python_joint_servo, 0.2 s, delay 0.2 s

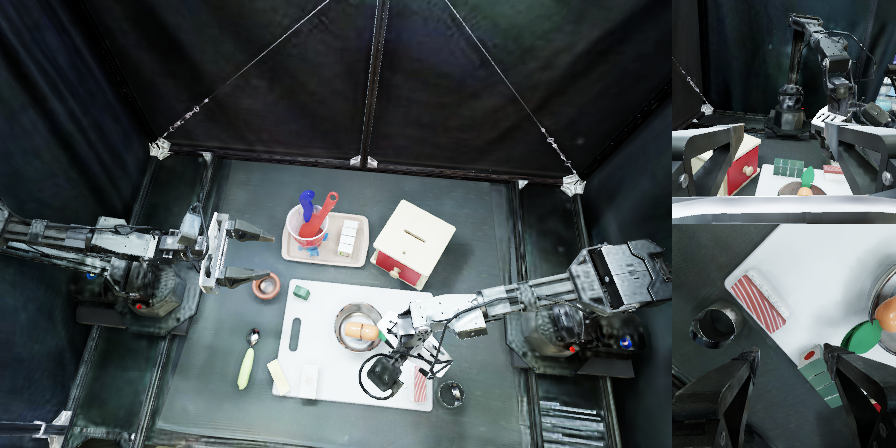R joints 12 5 15 11 72 -42, -113 -132 129, -15 -10 -98, 61 77 -17, 49. L joints 2 -55 68 0 -16 -4, 16 171 305, 4 -100 2, -100 -4 8, 63. Camera -274 25 1056, 44 3 -90, 10 -100 1
right.servo_j([0.217, 0.092, 0.264, 0.193, 1.262, -0.735])
right.gripper.move(0.049)
left.servo_j([0.044, -0.966, 1.192, -0.007, -0.280, -0.068])
left.gripper.move(0.063)

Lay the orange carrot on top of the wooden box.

right.servo_j([0.124, 0.198, 0.084, 0.191, 1.371, -0.478])
